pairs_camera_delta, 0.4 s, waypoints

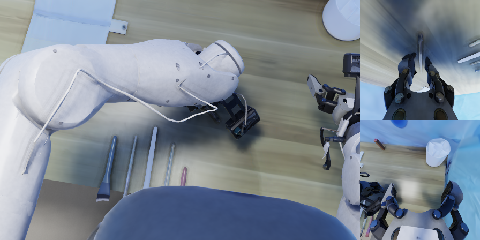R 308 -81 849, 0 -71 70, 100 2 2, 121. L 52 -44 1021, 0 16 99, -75 66 -10, 20. Camera 1030, 0 -16 -99

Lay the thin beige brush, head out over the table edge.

L: position x=+1 y=+4 z=+15 rotation rx=+0.0 ry=+0.0 rz=-0.1 grip=+1
